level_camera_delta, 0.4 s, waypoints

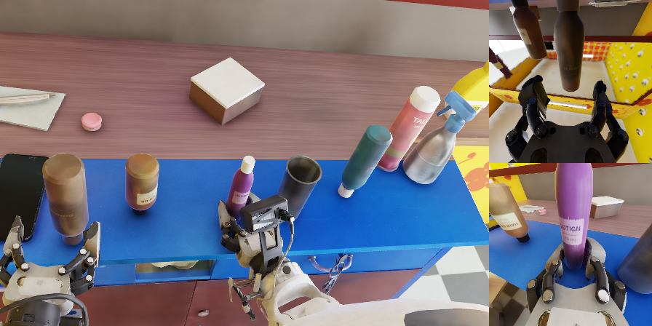R 111 675 480, -49 0 87, 87 0 49, 33. L -134 586 347, -1 -2 100, -100 -1 -1, 87. Camera 1588, 15 75 64, 98 -19 0

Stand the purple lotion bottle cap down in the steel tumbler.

R501499501500501501483 L500500500500500500501
